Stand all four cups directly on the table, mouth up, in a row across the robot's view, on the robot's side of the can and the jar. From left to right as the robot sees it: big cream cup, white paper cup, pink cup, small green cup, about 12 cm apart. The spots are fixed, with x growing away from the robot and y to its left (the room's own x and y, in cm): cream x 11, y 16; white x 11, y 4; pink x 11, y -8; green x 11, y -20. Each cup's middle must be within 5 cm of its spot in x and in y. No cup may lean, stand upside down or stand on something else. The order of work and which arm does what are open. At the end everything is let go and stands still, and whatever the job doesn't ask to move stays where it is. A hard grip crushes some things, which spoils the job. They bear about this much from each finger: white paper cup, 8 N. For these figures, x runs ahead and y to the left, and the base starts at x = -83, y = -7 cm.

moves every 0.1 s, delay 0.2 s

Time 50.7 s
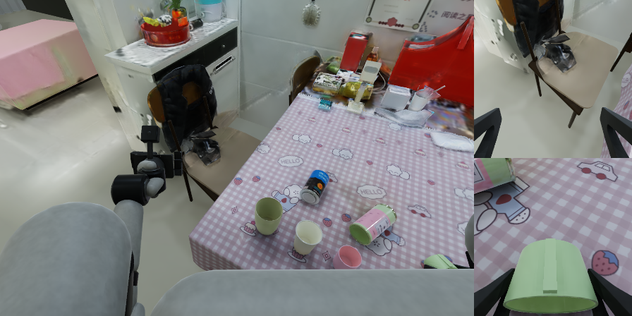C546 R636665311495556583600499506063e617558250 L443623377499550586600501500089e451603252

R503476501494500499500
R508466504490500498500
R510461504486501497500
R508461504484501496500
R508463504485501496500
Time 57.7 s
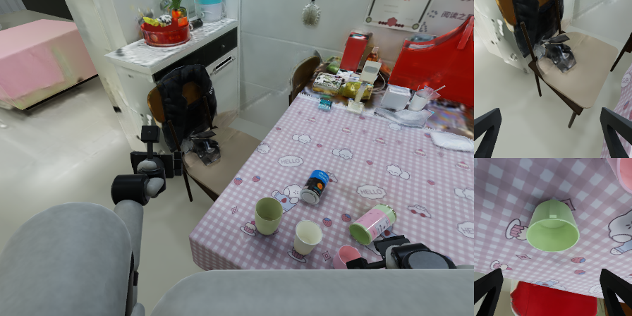C546 R595643297541591500498501600087e619544254 L443623377499550586600501500089e451603252

R503492509503500499500
R502498502
hold
hold
hold
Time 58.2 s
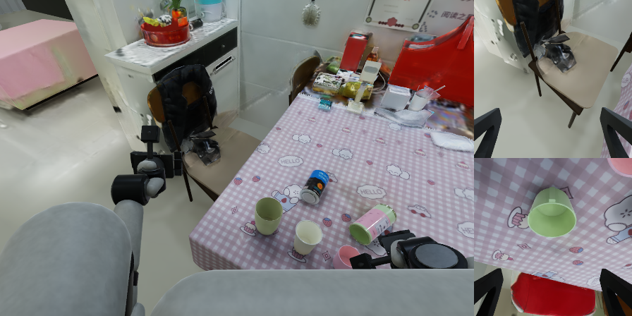C546 R596640298542591501498500600087e619539255 L443623377499550586600501500089e451603252

hold
hold
hold
hold
hold
hold
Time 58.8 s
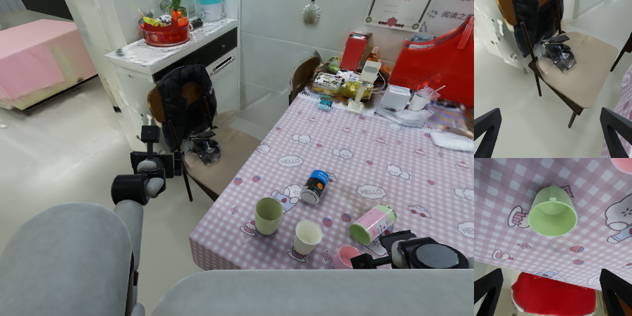C546 R597640297542591501499500600087e619539255 L443623377499550586600501500089e451603252

hold
hold
hold
hold
hold
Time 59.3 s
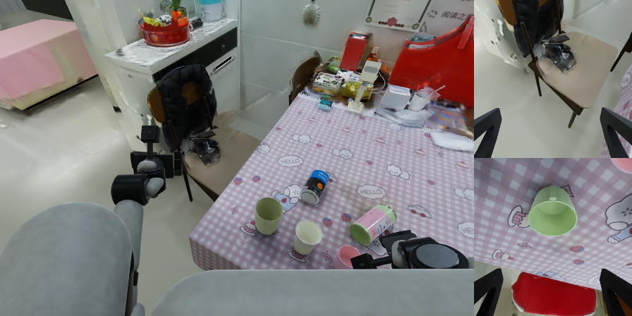C546 R597640297542591501499500600087e619539255 L443623377499550586600501500089e451603252

hold
hold
hold
hold
